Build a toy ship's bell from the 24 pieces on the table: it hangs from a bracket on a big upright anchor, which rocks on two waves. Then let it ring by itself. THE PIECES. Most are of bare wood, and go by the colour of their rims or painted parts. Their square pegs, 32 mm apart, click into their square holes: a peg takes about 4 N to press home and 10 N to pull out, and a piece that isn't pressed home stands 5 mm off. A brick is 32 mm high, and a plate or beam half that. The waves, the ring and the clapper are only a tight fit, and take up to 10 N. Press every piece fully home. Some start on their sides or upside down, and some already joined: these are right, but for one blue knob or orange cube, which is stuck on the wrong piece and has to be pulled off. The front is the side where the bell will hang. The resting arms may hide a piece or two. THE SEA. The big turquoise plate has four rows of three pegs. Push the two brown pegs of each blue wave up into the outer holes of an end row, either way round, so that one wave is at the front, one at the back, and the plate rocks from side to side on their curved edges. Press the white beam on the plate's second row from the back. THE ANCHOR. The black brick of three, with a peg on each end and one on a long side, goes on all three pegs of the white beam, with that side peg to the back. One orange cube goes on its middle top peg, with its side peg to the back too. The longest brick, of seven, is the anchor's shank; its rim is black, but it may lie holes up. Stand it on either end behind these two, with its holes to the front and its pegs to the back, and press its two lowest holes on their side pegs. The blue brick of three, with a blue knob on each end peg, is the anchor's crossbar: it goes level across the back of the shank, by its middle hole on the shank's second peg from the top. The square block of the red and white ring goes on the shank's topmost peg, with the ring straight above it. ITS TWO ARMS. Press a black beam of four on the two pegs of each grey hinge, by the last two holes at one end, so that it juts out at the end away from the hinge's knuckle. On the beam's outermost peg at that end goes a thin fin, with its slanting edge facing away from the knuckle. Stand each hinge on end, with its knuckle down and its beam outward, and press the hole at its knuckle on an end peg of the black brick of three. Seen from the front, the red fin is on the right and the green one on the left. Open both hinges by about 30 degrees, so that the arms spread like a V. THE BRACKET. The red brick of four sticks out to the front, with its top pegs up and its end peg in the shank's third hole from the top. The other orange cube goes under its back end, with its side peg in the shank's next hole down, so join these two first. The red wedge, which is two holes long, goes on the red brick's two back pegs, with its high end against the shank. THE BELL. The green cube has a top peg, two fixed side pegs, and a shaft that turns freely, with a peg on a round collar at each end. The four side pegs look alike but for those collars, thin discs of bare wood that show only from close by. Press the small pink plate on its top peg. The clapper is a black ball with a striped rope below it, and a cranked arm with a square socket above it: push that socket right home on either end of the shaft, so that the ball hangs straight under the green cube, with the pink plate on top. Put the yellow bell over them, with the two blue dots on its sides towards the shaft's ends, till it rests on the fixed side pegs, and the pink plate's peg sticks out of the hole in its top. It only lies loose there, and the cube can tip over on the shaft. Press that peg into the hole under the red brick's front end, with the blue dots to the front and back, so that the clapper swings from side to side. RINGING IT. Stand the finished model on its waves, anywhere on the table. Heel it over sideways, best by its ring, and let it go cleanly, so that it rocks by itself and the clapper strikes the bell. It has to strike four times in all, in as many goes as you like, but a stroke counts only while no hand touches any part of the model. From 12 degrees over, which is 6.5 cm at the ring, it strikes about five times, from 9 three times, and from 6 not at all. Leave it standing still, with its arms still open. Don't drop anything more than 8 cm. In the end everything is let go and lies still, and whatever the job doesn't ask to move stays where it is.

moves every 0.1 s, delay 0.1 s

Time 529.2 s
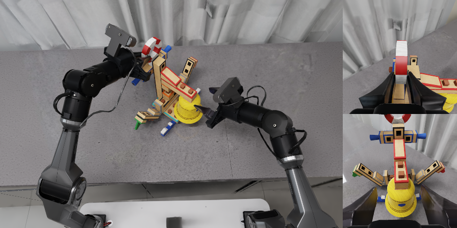C565 R519664341433547558565499576069 L478646367552549570580501440016

L486502480506501494490
L484502478507501494490
L485502479507501494490
L489502485505501495490
